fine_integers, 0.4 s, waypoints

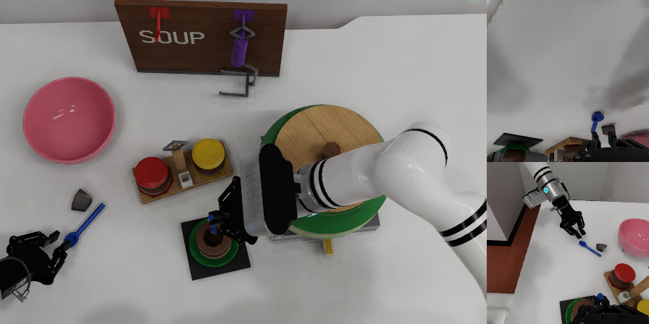R 305 39 169, 1 65 -76, 100 4 5, 7. L 305 290 47, 58 -49 -65, 65 76 1, 19. Camera 99 11 1040, 31 -1 -95, -4 -100 0
30550,3913,16900,-17675,-18725,-7024,671,30472,29010,4673,8060,21620,-3632,1871

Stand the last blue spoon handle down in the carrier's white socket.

29870,4002,16655,-18008,-18188,-6674,0,30486,28983,4665,8069,21617,-3646,1850
